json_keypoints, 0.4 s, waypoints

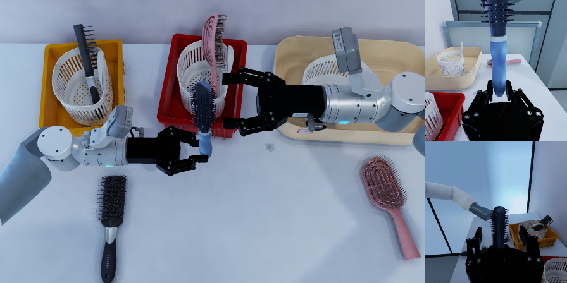R 463 -36 331, 0 100 1, 100 0 -4, 71. L 455 6 161, 0 -100 0, -100 0 0, 23. Camera 148 -2 852, 43 -1 -90, 1 -100 2
{"right": {"points": [463.0, -155.5, 329.6, 417.0, -35.7, 332.4, 508.3, -35.4, 329.2]}, "left": {"points": [454.1, 125.6, 161.1, 433.0, 5.5, 160.8, 476.4, 5.7, 160.9]}}

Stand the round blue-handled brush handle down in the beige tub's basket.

{"right": {"points": [462.2, -125.3, 329.7, 436.0, -5.4, 332.1, 487.3, -5.2, 329.7]}, "left": {"points": [454.2, 125.9, 161.1, 444.8, 5.8, 160.9, 464.8, 5.9, 160.9]}}
